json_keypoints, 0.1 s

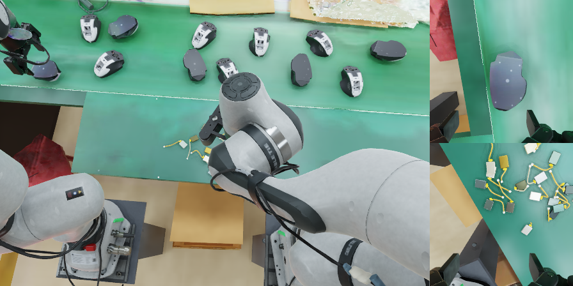R 196 -117 157, -11 -12 -99, 89 -46 -4, 89. L 477 565 122, -2 0 -100, 99 -12 -2, 89. Camera -28 -47 975, 31 2 -95, 8 -100 0
{"right": {"points": [208.3, -102.0, 275.2, 147.0, -92.0, 158.9, 244.0, -142.1, 154.7]}, "left": {"points": [479.2, 565.1, 242.4, 531.2, 558.5, 121.5, 422.8, 571.3, 123.4]}}

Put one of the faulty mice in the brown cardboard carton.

{"right": {"points": [156.7, -43.3, 210.9, 87.0, -50.2, 99.2, 190.8, -82.8, 89.8]}, "left": {"points": [501.3, 585.1, 200.5, 555.7, 584.3, 80.4, 446.5, 584.9, 80.6]}}
